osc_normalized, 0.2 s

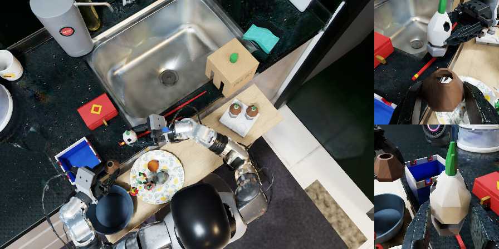R 308 121 119, 20 98 -8, 98 -20 0, 38. L 235 207 131, 60 -72 -35, -75 -66 7, 43. Camera 4 45 1070, 29 -10 -95, -33 -95 0

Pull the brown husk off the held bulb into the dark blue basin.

[-0.002, 0.004, 0.074, -0.015, 0.002, 0.109, 1.00, -0.094, 0.086, -0.106, 0.082, 0.043, 0.018, 1.00]
